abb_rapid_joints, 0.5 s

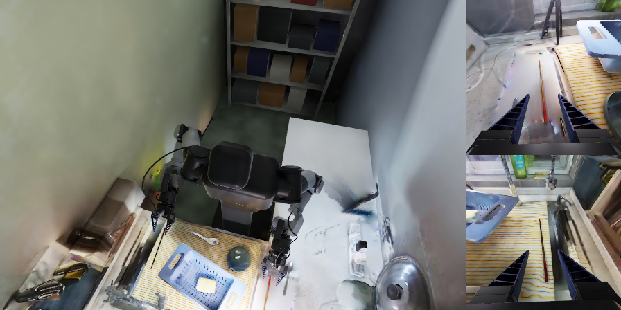R joints 61 -38 -11 -134 -51 8 -103, 211 -384 105, 85 0 -53, 1 -100 1, 63. L joints 36 29 -17 -133 -18 26 58, 295 230 65, 86 -10 -50, -14 -99 -4, 63. Camera 563 111 1373, -59 -15 -79, -25 97 0
T_ROB_R: MoveAbsJ [60.7,-37.7,-10.6,-134.2,-51.0,8.1,-103.0], vmax, fine, tool0;
T_ROB_R: g_MoveTo 62.6;
T_ROB_L: MoveAbsJ [36.1,28.8,-17.4,-132.8,-17.6,26.0,57.7], vmax, fine, tool0;
T_ROB_L: g_MoveTo 63.0;

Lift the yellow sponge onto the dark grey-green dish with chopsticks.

T_ROB_R: MoveAbsJ [61.0,-37.6,-9.4,-132.2,-51.3,6.7,-103.3], vmax, fine, tool0;
T_ROB_R: g_MoveTo 61.9;
T_ROB_L: MoveAbsJ [37.9,27.7,-16.8,-130.0,-17.9,21.6,56.6], vmax, fine, tool0;
T_ROB_L: g_MoveTo 61.8;
